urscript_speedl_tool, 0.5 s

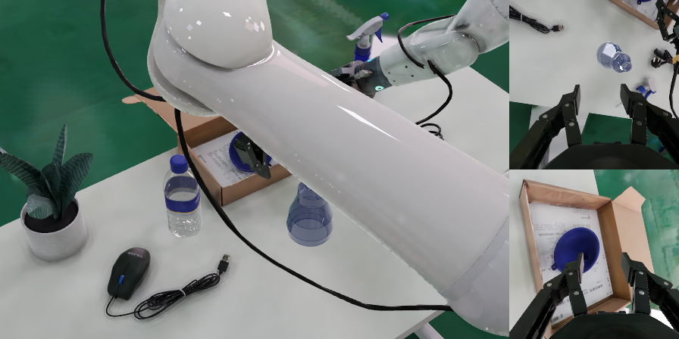R 13 940 1048, -72 64 27, -26 -61 75, 51. L 27 775 782, 15 97 19, 53 -24 81, 54. Camera 1050, 0 72 70, 100 0 0

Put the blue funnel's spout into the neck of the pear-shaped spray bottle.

speedl(in_tool([-0.008, 0.000, 0.091, -0.01, -0.01, 0.02]), a=5) # right
rq_move(180) # right
speedl(in_tool([0.000, 0.000, 0.000, 0.00, 0.00, 0.00]), a=5) # left
rq_move(108) # left
